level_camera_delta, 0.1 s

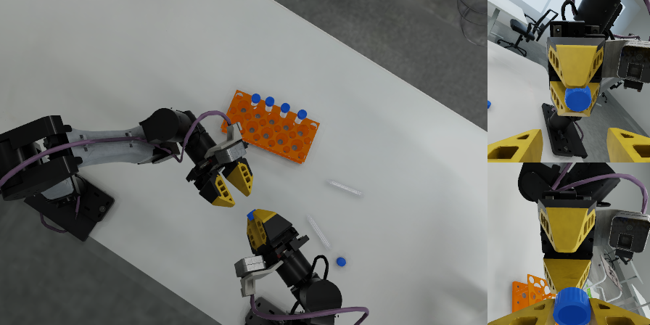R 24 728 -38, -59 10 80, 38 -84 39, 20. L -11 738 4, 61 -9 -79, -67 -58 -46, 40. Camera 971, 0 100 9, 100 0 0

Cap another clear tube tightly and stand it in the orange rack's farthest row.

R500500500500500500487 L499498499501500497501
